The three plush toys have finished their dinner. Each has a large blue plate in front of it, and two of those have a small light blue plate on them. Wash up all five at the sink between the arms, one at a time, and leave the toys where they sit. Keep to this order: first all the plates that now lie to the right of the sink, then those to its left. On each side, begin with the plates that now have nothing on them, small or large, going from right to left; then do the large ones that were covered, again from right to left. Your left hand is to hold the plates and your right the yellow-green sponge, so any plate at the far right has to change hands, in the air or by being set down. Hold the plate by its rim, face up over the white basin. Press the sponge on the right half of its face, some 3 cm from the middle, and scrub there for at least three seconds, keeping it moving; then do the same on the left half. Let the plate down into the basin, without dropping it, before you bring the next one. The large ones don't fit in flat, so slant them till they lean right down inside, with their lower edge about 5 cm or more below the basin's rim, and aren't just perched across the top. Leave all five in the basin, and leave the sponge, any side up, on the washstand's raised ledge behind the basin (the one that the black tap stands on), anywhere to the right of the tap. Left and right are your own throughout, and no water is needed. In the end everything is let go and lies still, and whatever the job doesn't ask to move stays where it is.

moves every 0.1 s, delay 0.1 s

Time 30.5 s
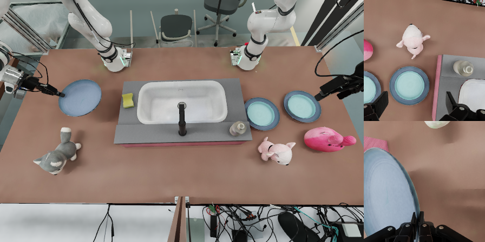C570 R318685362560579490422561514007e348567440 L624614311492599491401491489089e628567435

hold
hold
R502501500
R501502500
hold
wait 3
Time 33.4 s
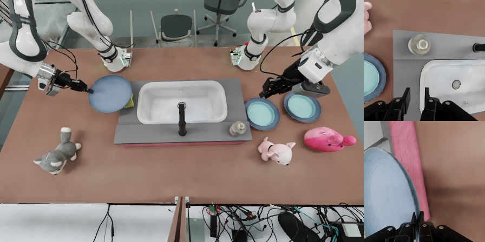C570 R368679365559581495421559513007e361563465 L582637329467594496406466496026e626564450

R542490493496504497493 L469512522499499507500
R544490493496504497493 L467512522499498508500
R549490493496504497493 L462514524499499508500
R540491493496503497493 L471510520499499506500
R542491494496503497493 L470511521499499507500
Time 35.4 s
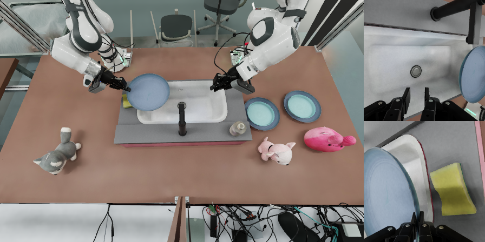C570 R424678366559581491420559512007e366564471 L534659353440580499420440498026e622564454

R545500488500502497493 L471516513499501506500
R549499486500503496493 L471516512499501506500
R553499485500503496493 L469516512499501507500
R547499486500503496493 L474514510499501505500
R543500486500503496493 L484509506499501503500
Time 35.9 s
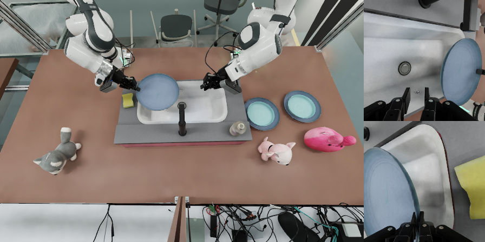C570 R438679367558581491420559512007e368564467 L523665359435576501424435498026e620564451

R538499486500503496493 L492504502
R535499486500503496493 L496500499498500502500
R533498487500503496493 L497498498498500502500
R530498487500503496493 L497498498498500502500
R527498488500503496493 L497499500
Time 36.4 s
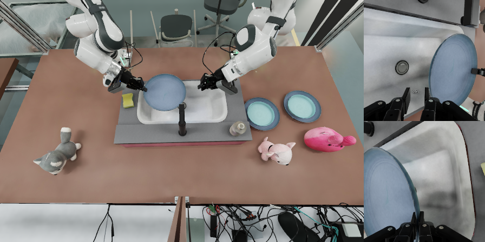C570 R446680366558581491420559511007e370563463 L522666359434575501425434499026e619564450

R525498488500503496493 L498500500
R524498488500503496493
R524498488500504496493
R524498489500504496493
R522498489500503496493
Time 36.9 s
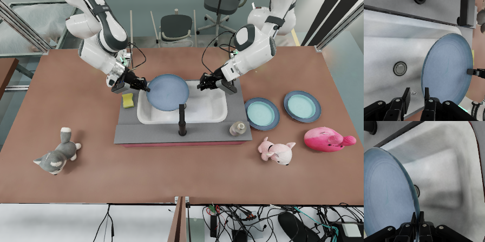C570 R450680366558581491420559512007e371563461 L521666359433574500426433500026e619564450

R519498489500503496493
R516498489500503496493
R514498489500503496493
R514497489500503496493
R514497489500503496493
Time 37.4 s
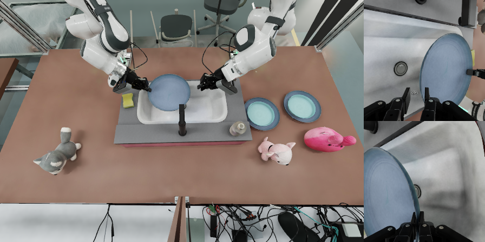C570 R451680366559580491421560512007e371563459 L521666359433575500425433500026e619564450

R512498490500502497493
R508500493
R503501495
R500500497
R498499499
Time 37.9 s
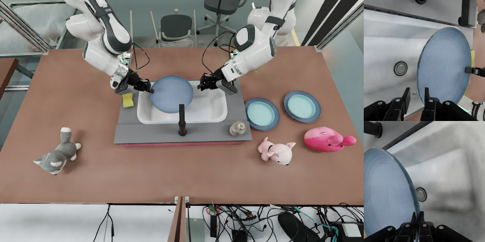C570 R455680363561579490423561515007e372564456 L521666359433575500425433500026e619564450

R498498501
R499498502
R499498503
R499498503
R499498502
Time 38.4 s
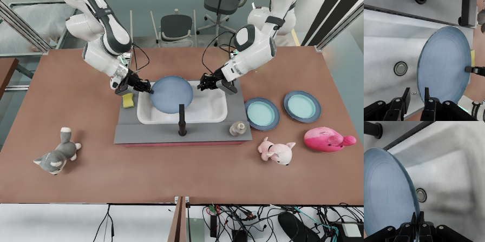C570 R455680363561579490422562514007e372564456 L521666359433575500425433500026e619564449

R498498502
R498498502
R498498502
R498498502 L491511499
R498498502 L485521497501500501500
R498498502 L480527496
R498499502 L481525495
R498500503 L480520494
R498501503 L480513493
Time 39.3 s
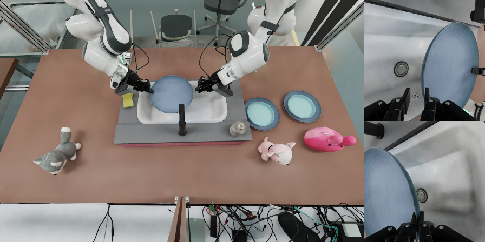C570 R455679363561579490423562513007e372564456 L518675360433575501425433499026e616565444

R499501503 L481509493
R499501502 L482507494
L484505495
L485504495
L485504495
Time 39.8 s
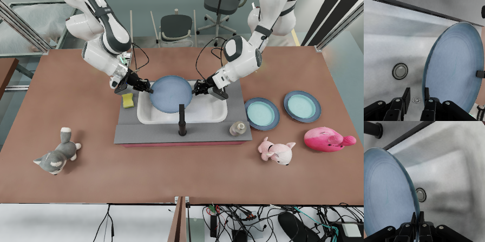C570 R454679363561579490422562513007e372563457 L514679359433575501425433499026e613567440

L485504495
L486503495501500501500
L488501495
L490499495
L491497495
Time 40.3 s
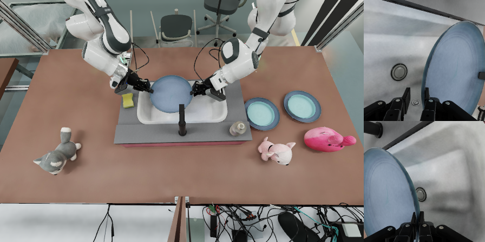C570 R454679364561579490422562513007e372563457 L512681359433575502425433499026e612567438

L492496496
L493497497
L496498498
L499500498
hold
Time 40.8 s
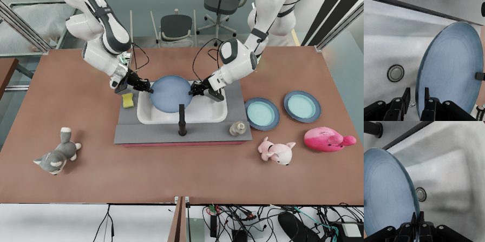C570 R454679364561579490422562513007e372563457 L510680358433574502426433499026e611568437

L502500499
hold
hold
hold
hold
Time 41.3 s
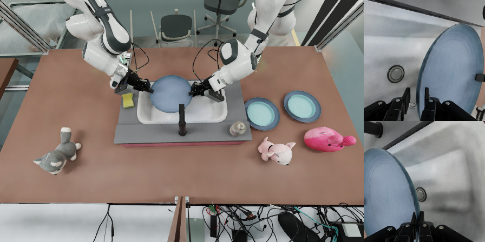C570 R454679364561579490422562513007e372563457 L510680358433574502426433498026e611568436

L500499501500500500474
L501499501500500500474
L501499500500500500476
L501499500500500500492
L501499500500500500493
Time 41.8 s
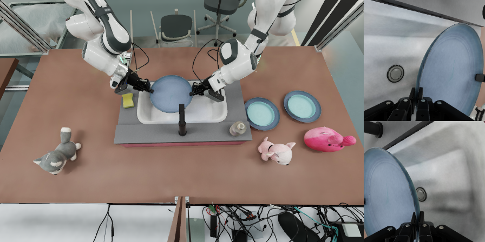C570 R454679364561579490422562513007e371563457 L510680358433574502426433498008e611568436

L501499500500500500493
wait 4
R500500499500501500520
R500500499500501500520
R500500499500501500520
R500502500500500501509
R500504502
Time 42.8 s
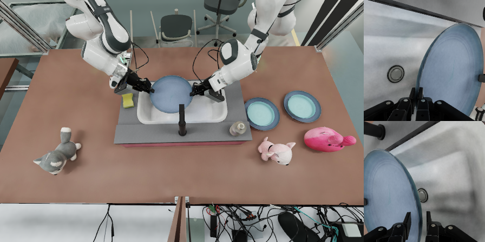C570 R454678363561578489423562514027e371563457 L510680358433574501426433498008e611568436

R500505503 L500499502
R499505502 L500499502
R499505502 L500499502
R498505501 L500499502
R498505501 L500499502
R498505501 L500499502
R488494502 L500499502
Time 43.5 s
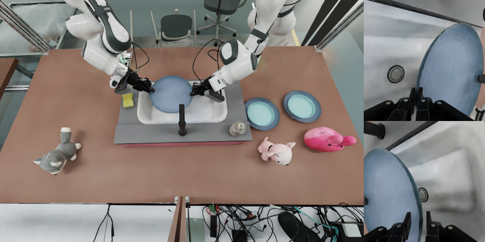C570 R455678363561578490423562514027e371563458 L510680358433574501426433498008e611568436

R478482503499499502500 L500499502
R471472504498499503500 L500499502
R461476505494497508514 L500499502
R456485507489496513514 L500499502
R453498509486495517527
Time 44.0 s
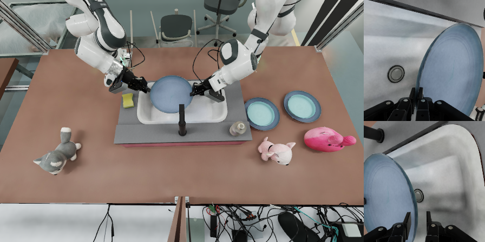C570 R446674362556582488418557510039e370564464 L510681358433574501426433498008e611568436

R453507508484494520515
R452511506483494521526
R453512504482494522514
R453511502482494522525
R453511501482494522513
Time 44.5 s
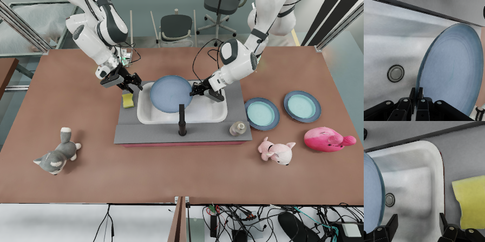C570 R430680364535590475406534494067e370565475 L510680358433574502426433498008e611568436

R452510501482494522512
R452509501481494522500
R458514497483495519500
R465516494486496516500
R476513493490497511500
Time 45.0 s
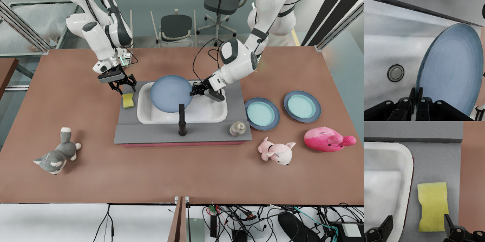C570 R416686364516590460402510483080e373567481 L510680358433574502426433498008e611568437

R487513490494498507500
R496513488497498503500
R502515487
R504517487
R506516488e509495465
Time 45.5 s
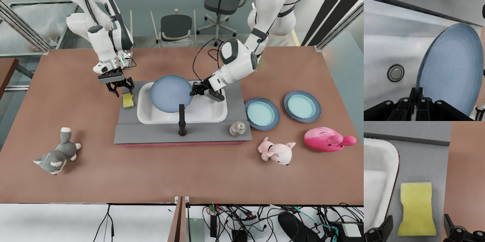C570 R410691362509588454402500481080e378566477 L510680358433574502426433498008e611568437

R507513488e508496468
R509510488
R509507488
R508507488
R508506489
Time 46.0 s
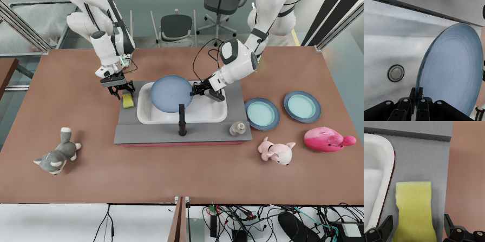C570 R411696360508589455402499482080e380566470 L510680358433574502426433498008e611568437

R507504490
R507501491
R507499492
R507498492
R506498492
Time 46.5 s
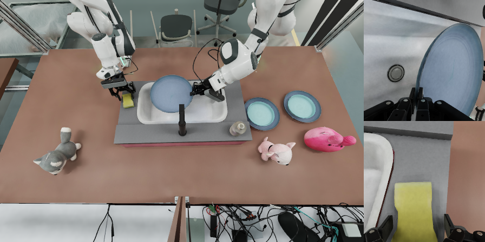C570 R411697360508589455402500482080e380565467 L510680358433574502426433498008e611568437

R505499493
R503501496
R502501498
hold
hold
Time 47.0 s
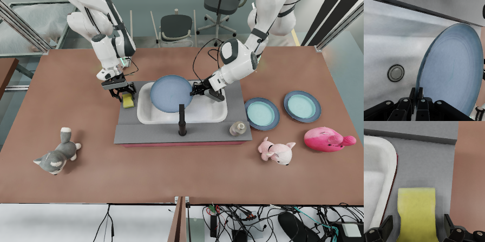C570 R413697358510589455402501480080e380565464 L510680358433574502426433498008e611568437

hold
hold
hold
hold
R499499501499500501460
R499499501499500501460
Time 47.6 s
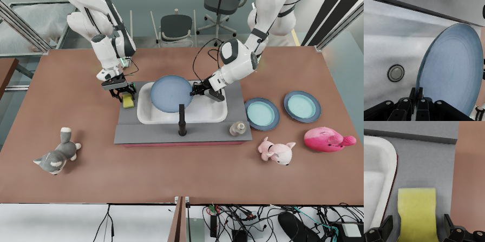C570 R413697358510589455402501480079e380565464 L510680358433574502426433498008e611568437

R499499501499500501460
R498499501499500501460
R498499501499501501460
R497499501500501501460
R497499501500501501460
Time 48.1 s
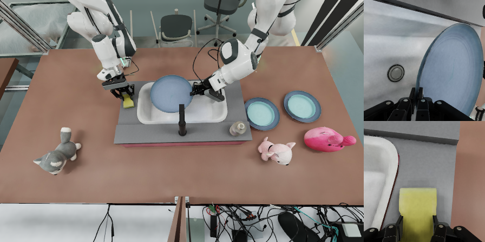C570 R413697358510588454402501480045e380565464 L510680358433574502426433498008e611568437

R498499501500501500460
R498498501
R499498501
R499499501
R499499501
R499485505500499500490 L499500500499500501493
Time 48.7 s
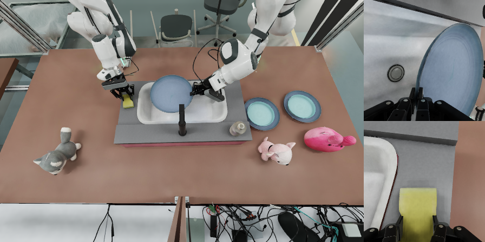C570 R413697357510588454402501481044e380565467 L510680358433574502426433498008e611568437

R500471508500497501490 L499500500499499502493
R502460510500496501490 L498500501
R510452509499489501490 L499501502499499503493
R517449507499483500490 L499502503499498503493
R518459505500483499490 L500502502499498503493
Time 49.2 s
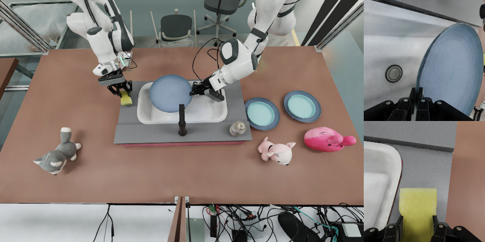C570 R413685359511589455403499475044e377567479 L509680358431572501428431498008e611568437

R523462502501480499490 L500502503499498503493
R526465500502478499490 L501502502499498503493
R523473499502481499490 L501502502
R528472498503479498490 L501502502
R532472498503477499490 L501501502
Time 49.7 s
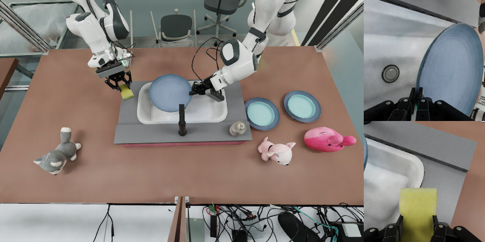C570 R419672360520589458410499456044e371569488 L509680359428570500431428498008e611568437

R527478498502481499490 L501501502
R532478497502480499490 L501501501
R537480497502477500490
R531486496502481500490
R537489494503480499490
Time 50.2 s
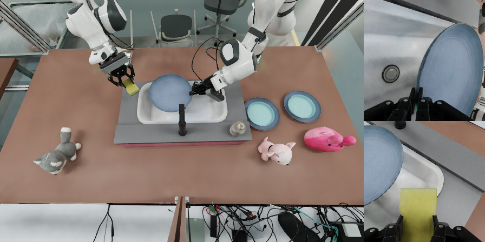C570 R430661362530589465424500435044e368568487 L509681359428569499431428497008e611568437

R541493492503478500490
R538498490504480500490 L501498500
R543498488504479500490 L501498500
R546499487504478500490
R540501486504480500490
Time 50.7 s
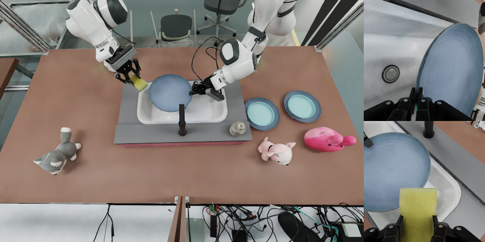C570 R443655363537589473440500420044e367566482 L509680359428569499431428498008e611568437

R543502486504479500490
R546503486504476500490
R538505486504480500490
R539512485504479500490
R541520485503477500490
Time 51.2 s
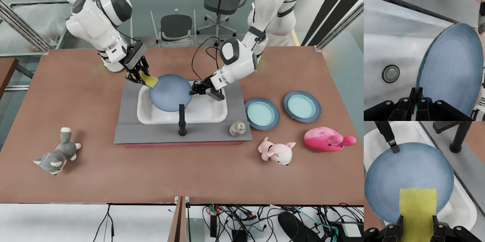C570 R456652363542589484460502408044e369564471 L509680359428569499431428498008e611567437

R542532485503474501490
R542541485504473500490
R533539485504479500490
R530543484504480500490
R527544485503482500490
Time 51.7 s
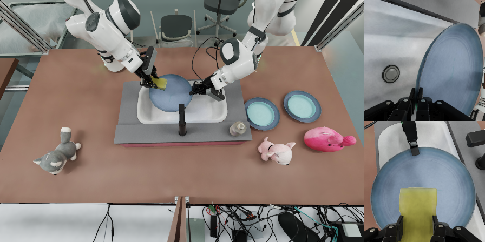C570 R467661362544590497486504401044e373564457 L509680359428569499431428498008e611567437

R523539487502484500490
R518539488502489500490
R513537488501493500490
R510535487501495500490
R508532488500496500490
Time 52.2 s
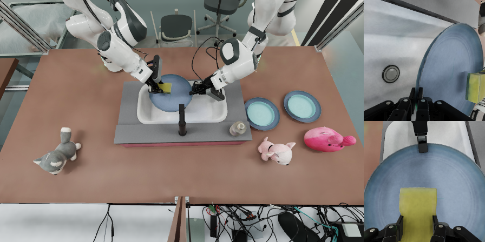C570 R471670362544590505497506400044e376565447 L509680359428569499431428498008e611567437

R508529488500496500490
R508527488499497499490
R507526489
R507526489
R506527491
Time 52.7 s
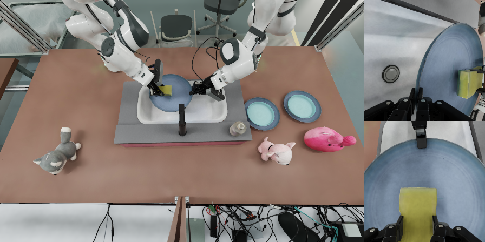C570 R472674361544590505499506400044e377566443 L509680359428569499431428498008e611567437

R506527492
R505525492
R505523493
R505520493
R505519493
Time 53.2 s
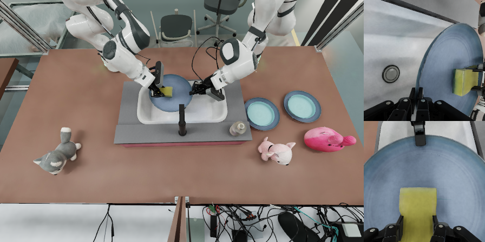C570 R472677361544590505499506400044e378566442 L509680359428569499431428498008e611567437

R505518493
R504518493
R504517494
R504513496
R504507497
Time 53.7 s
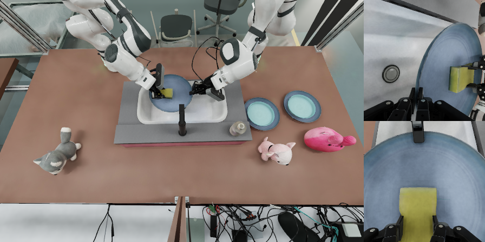C570 R473680360544590505500505400044e379567439 L510681360428570499430428497008e612567437

R503503498
R502500499 L498498499
L497497499
L497497499
L497497499
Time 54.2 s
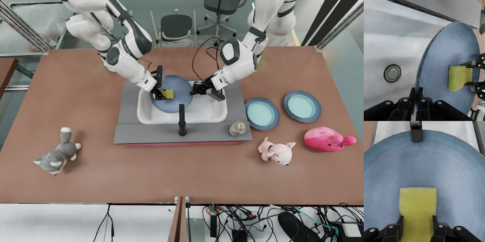C570 R474681359544590505500506400044e379568437 L510681360428570499430428497008e612567437

R503502491502497499490 L497497499
R506505483504495498490 L497497499
R512506487504495498490 L498498499
R516506493504497499490 L498499500
R513505510503498499490
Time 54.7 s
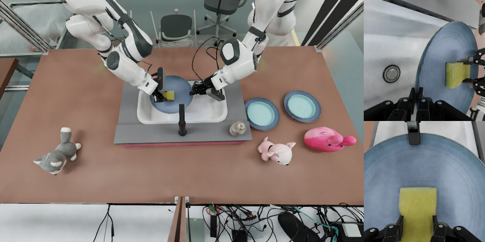C570 R476682356546588508504507400044e380569434 L510680359428570499431428497009e612567437

R507503527
R496502533
R485502535
R474502522 L500500497
R467502510499500502490 L501500496
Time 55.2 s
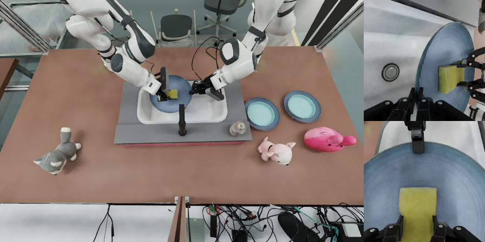C570 R479683361548587511506510401044e381570433 L509680361428569500431428498010e611567437

R471502494 L502500495
R475503481 L503500496
R486503479500501502490 L503501497
R497504478 L502502499
R507504491 L502503501
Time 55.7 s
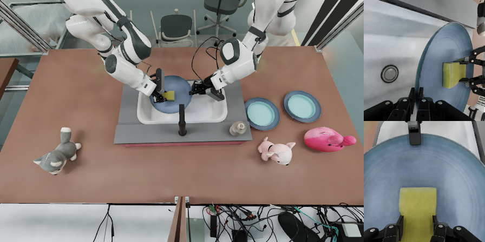C570 R475682356549587509504508400044e380569433 L509679359428569499431428498010e612568437

R512505503501498502490 L501504503
R508504519 L500503504
R504503532 L500503504
R494503534500499502490 L499502503
R483503534 L500502502
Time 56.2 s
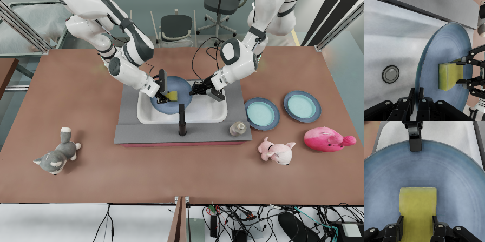C570 R480684358550586511506509401044e381570431 L509680359428569499431428497010e611568437

R473502521
R466500509 L500499498
R470500493 L501498497
R475500480 L501498497
R487500478499500501490 L501499498
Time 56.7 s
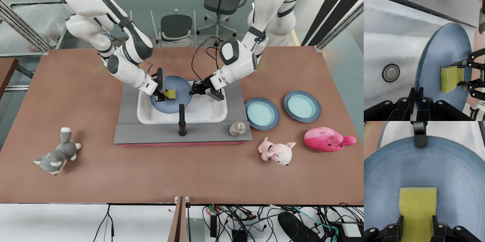C570 R476684359550586510505509400044e380569433 L509681360428570499430428498010e611568437

R499500479
R510501492
R515501504
R511501519
R506501532
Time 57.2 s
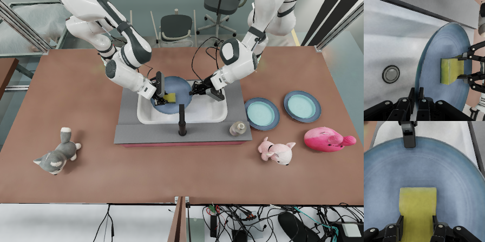C570 R478684355552585510505508401044e380570431 L509680359428570499431428498010e611568437

R494501534500500503490
R482502534
R472501521
R466501509499501502490 L499498499
R470501493 L499498499
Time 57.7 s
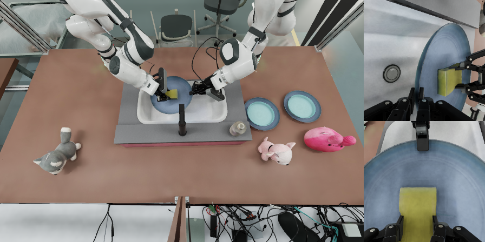C570 R478685361552585511506509401044e380570432 L509681360428570499430428497010e611568437

R475501480 L499498499
R488500478 L499498499
R500500479
R518501488
R532502497501498502490 L500501502
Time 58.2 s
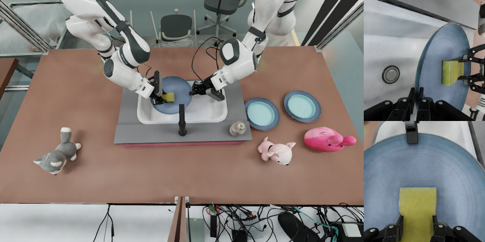C570 R476685354553584508505507400044e380570431 L509680359428569498431428497010e611568437

R530502502501499503490 L500501503
R536502504501499503490 L499501503
R540502504501500503490 L499500502
R533502502500500503490 L500500502
R528502505500500503490
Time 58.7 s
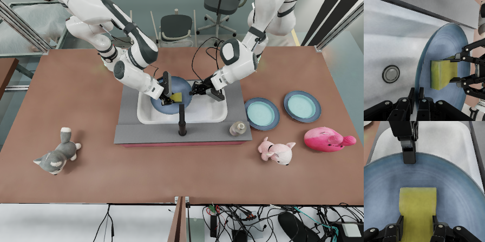C570 R489684355554584510506509401044e383573426 L509680359428569499431428497011e611568437

R522502507500500503490
R514502518500501503490
R508502529499501503490
R497503533499500503490 L499498500
R487504535500500503490 L498497499
